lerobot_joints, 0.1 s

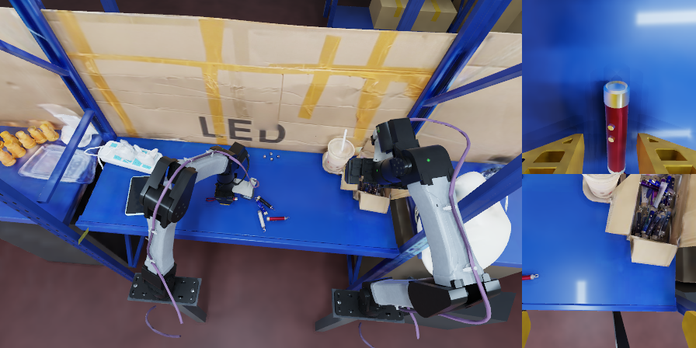R joints 16 78 98 -84 6 14, 273 -253 313, 44 1 -90, 0 -100 -1, 93. L joints -24 117 78 -52 -2 67, 335 163 18, 0 3 -100, -100 3 0, 30. Camera -158 23 967, 53 2 -85, 7 -100 2
{"right_j1.pos": 15.8, "right_j2.pos": 78.4, "right_j3.pos": 97.9, "right_j4.pos": -84.1, "right_j5.pos": 6.5, "right_j6.pos": 14.5, "right_grip.pos": 100, "left_j1.pos": -24.3, "left_j2.pos": 116.9, "left_j3.pos": 77.9, "left_j4.pos": -51.6, "left_j5.pos": -1.5, "left_j6.pos": 67.2, "left_grip.pos": 32}

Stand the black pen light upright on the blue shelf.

{"right_j1.pos": 15.8, "right_j2.pos": 78.4, "right_j3.pos": 97.9, "right_j4.pos": -84.1, "right_j5.pos": 6.5, "right_j6.pos": 14.5, "right_grip.pos": 100, "left_j1.pos": -32.1, "left_j2.pos": 115.9, "left_j3.pos": 89.2, "left_j4.pos": -63.1, "left_j5.pos": -6.7, "left_j6.pos": 68.5, "left_grip.pos": 32}
